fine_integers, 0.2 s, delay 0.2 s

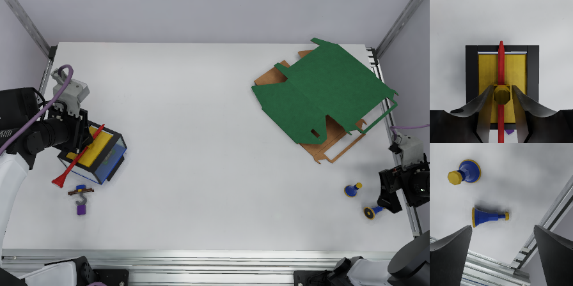R 215 -470 83, 34 20 -92, 40 -92 -5, 83. L 332 319 162, 60 -27 -75, -40 -92 2, 20. Camera 1 -7 860, 42 0 -91, 1 -100 0
21489,-47031,8315,-29001,-5913,-5723,8316,33240,31946,16230,27419,-5616,10311,1952

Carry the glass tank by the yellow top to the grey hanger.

21474,-47058,8316,-29001,-5911,-5723,8446,35540,36504,19077,26216,-6634,11534,0
